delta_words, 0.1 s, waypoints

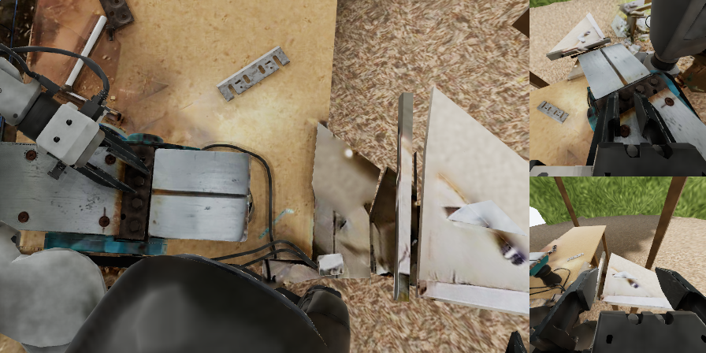R 281 530 -76, 4 26 96, 100 4 -5, 80. L -149 608 98, 74 48 -47, -53 0 -85, 21. Camera 761, 0 99 16, 100 0 0

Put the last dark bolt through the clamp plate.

R right 0 L up 1 tipleft 1 open 1
